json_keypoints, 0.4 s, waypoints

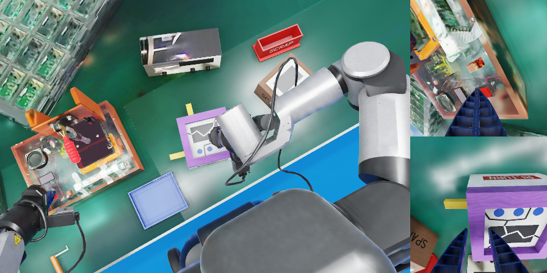R 294 -138 107, 16 -4 -99, 26 96 0, 34. L 384 390 108, 36 -22 -91, -77 47 -42, 0. Camera 179 2 1071, 14 -8 -99, -49 -87 0
{"right": {"points": [274.6, -132.7, 225.7, 287.2, -163.5, 107.3, 301.4, -111.8, 107.5]}, "left": {"points": [340.0, 416.2, 217.0, 375.9, 394.6, 104.1, 391.4, 385.1, 112.6]}}

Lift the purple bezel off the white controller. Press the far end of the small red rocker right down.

{"right": {"points": [275.4, -133.5, 223.9, 292.5, -148.7, 105.7, 297.8, -129.4, 105.7]}, "left": {"points": [340.1, 416.9, 212.8, 375.9, 395.5, 99.8, 391.3, 386.0, 108.3]}}
